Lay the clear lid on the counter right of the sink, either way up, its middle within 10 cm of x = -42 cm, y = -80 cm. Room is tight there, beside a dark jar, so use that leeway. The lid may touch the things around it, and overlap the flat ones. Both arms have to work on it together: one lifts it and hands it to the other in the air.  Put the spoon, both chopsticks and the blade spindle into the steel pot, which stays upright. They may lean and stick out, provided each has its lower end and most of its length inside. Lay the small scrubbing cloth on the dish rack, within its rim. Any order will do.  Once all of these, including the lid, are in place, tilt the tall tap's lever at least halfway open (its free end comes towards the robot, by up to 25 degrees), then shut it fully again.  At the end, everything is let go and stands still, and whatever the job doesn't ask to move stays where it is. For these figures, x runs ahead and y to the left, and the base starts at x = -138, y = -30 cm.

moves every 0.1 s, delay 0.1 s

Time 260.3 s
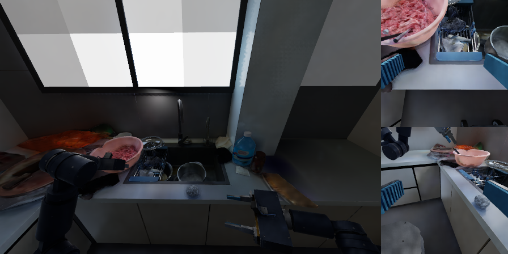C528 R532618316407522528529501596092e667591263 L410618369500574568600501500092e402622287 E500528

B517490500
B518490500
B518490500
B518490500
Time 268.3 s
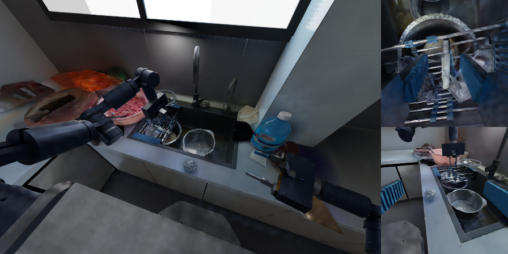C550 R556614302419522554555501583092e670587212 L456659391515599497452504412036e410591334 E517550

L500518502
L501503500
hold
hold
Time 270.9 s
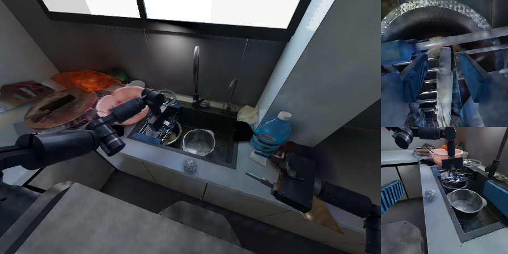C550 R556614302419522554555501583092e670587212 L458681390516599500453508412036e412601329 E517550

L501502500
L501502500
L501502500
L500502500
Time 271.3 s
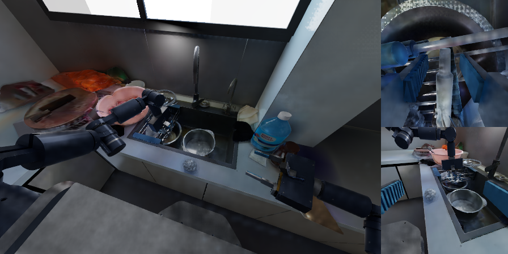C550 R556614302419522554555501583092e670587212 L458682390516599500453508412036e412601329 E517550

hold
L500501500
L500502500
L501502500
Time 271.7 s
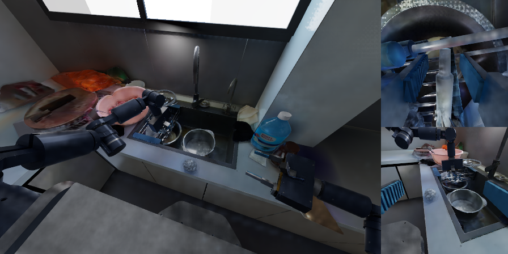C550 R556614302419522554555501583092e670587212 L458683390516599500453508412036e412601329 E517550

L501502500
hold
L500502500
L500502500
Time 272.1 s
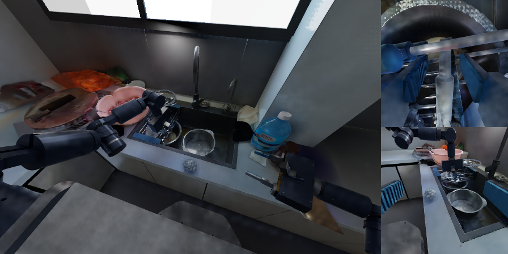C550 R556614302419522554555501583092e670587212 L459684390516599500453508412036e413601329 E517550

L501502500
L501502500
L500500500
hold
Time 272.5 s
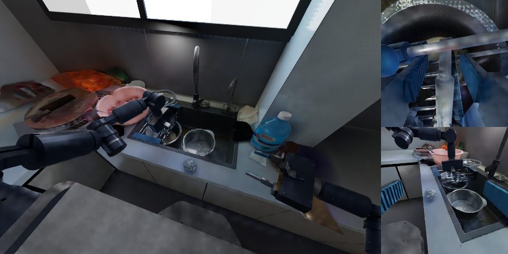C550 R556614302419522554555501583092e670587212 L459684390516599501454508412036e413601329 E517550

hold
L500499500
L499498500
hold
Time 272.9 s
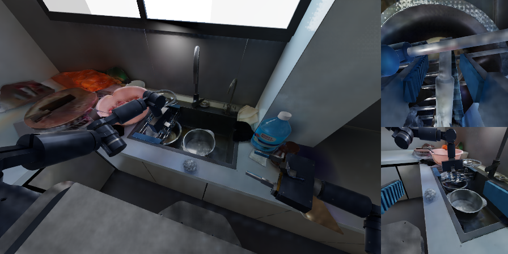C550 R556614302419522554555501583092e670587212 L459684390516599501453508412036e413601329 E517550

hold
L500500500500500500464
L500500500500500500464
L500500499500500500483
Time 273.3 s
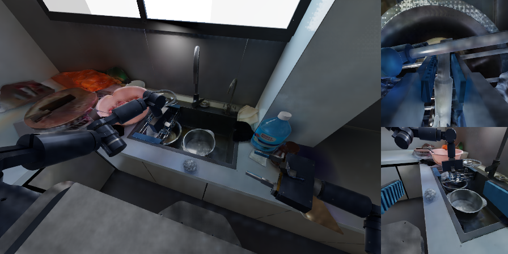C550 R556614302419522554555501583092e670587212 L459684390517599501453509412017e413601329 E517550

L500500500500500500484
L500500500500500500485
L500500500500500500485
hold
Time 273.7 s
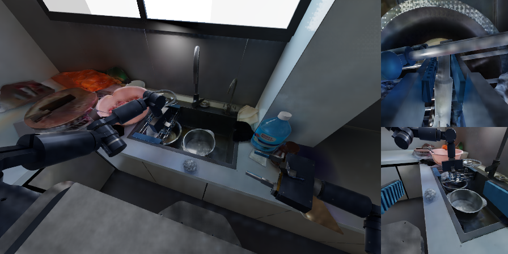C550 R556614302419522554555501583092e670587212 L459684390517599501453509412017e413601329 E517550

hold
hold
hold
hold
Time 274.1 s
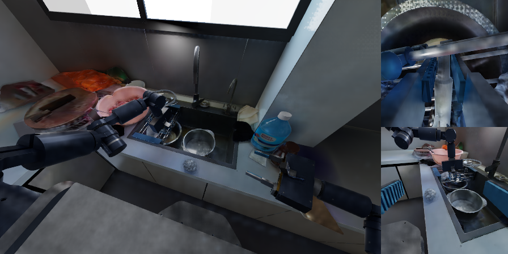C550 R556614302419522554555501583092e670587212 L459684390517599501453509412017e413601329 E517550

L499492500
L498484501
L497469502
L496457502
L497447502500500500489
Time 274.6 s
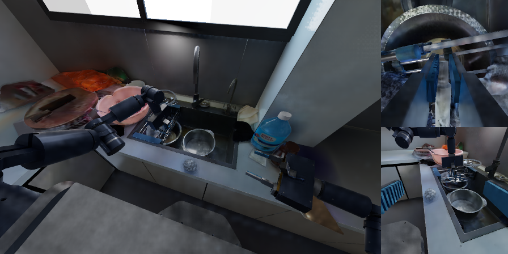C550 R556614302419522554555501583092e670587212 L458675390516599500453508412006e411599330 E517550

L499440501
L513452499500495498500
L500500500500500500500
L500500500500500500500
